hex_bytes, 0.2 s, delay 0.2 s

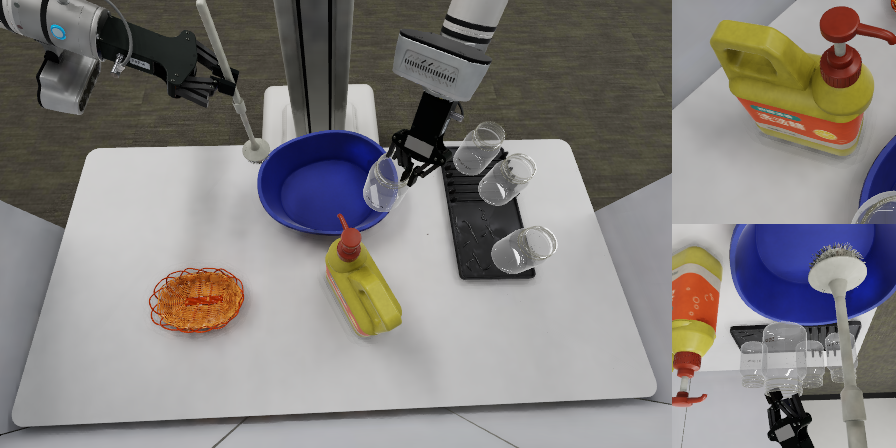R -138 321 328, 91 42 -4, 5 0 100, 15. L 127 437 250, -14 89 -42, -77 17 62, 6. Camera 650, 2 93 36, 100 -2 0

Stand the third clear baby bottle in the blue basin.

7FC803802800800800FFF8908C87FC7BB82C8D4FFF
